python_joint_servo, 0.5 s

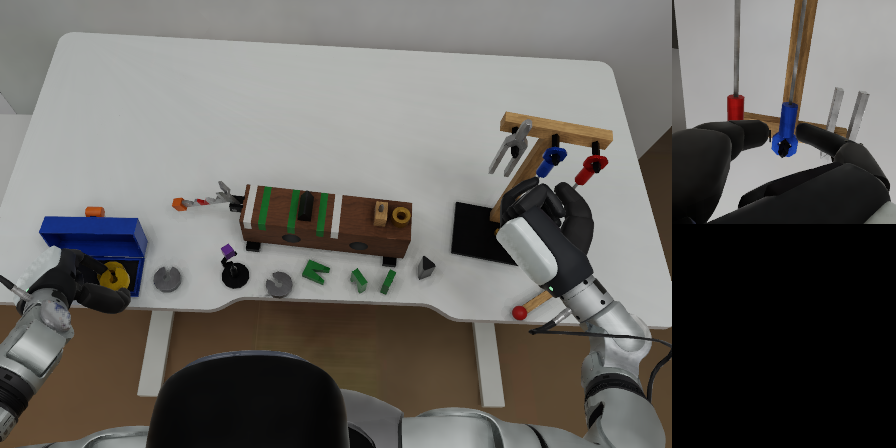R joints 10 -68 28 28 -90 46 -59, 347 -359 240, 94 -35 0, 35 93 -12, 22, tips -11 93 190, -11 131 193, -17 98 120, -37 101 116, -58 102 120. L joints 3 83 -24 -15 -35 44 10, 300 289 43, 27 -36 -89, 75 66 -5, 44, tips -6 74 201, -4 132 205, 5 92 125, 26 97 121, 46 100 126. Camera -22 -13 868, 45 -7 -89, -5 -100 5
right.servo_j([0.176, -1.189, 0.490, 0.492, -1.568, 0.809, -1.036])
right.gripper.move(0.022)
right.move_thumb(-0.011, 0.093, 0.190)
right.move_index(-0.011, 0.131, 0.193)
right.move_middle(-0.017, 0.098, 0.120)
right.move_ring(-0.037, 0.101, 0.116)
right.move_little(-0.058, 0.102, 0.120)
left.servo_j([0.061, 1.450, -0.416, -0.263, -0.604, 0.761, 0.166])
left.gripper.move(0.044)
left.move_thumb(-0.006, 0.074, 0.201)
left.move_index(-0.004, 0.132, 0.205)
left.move_middle(0.005, 0.092, 0.125)
left.move_ring(0.026, 0.097, 0.121)
left.move_little(0.046, 0.100, 0.126)

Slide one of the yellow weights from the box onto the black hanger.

right.gripper.move(0.026)
right.move_index(-0.011, 0.130, 0.193)
left.servo_j([-0.020, 1.398, -0.478, -0.512, -0.584, 0.907, 0.249])
left.gripper.move(0.034)
left.move_thumb(-0.006, 0.073, 0.201)
left.move_index(-0.004, 0.133, 0.205)
